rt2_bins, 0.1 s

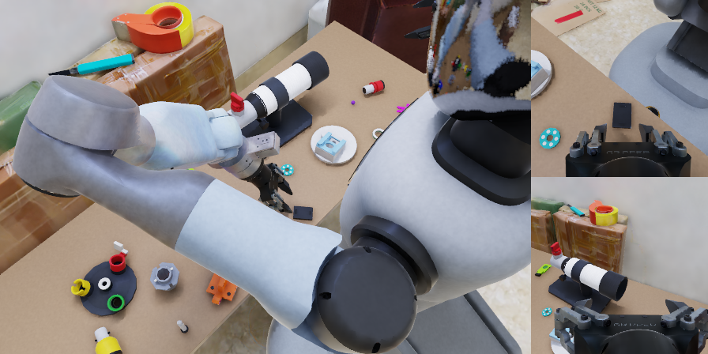R 304 -436 774, 75 34 -57, 42 -91 1, 103. L 268 -18 519, -38 -34 -86, -67 74 0, 48. Camera -15 357 1415, 36 -37 -86, -72 -70 0

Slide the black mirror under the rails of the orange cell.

0 128 128 128 128 128 128 0 127 128 126 128 128 125 136
